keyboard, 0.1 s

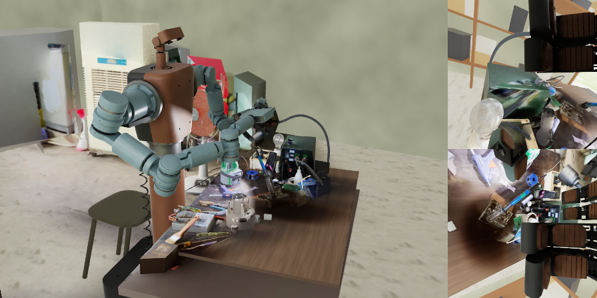R 140 558 1690, 14 99 9, -80 17 -57, 73, tips -74 -64 115, -92 -148 119, -70 -163 116, -14 -82 62, 5 -92 53. L 212 640 2053, 76 60 -25, 1 -40 -92, 145, tips -81 47 121, -117 209 88, -92 221 83, -12 82 61, 8 92 53. Camera 842, 0 34 94, 100 0 0

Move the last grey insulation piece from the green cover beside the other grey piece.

esc
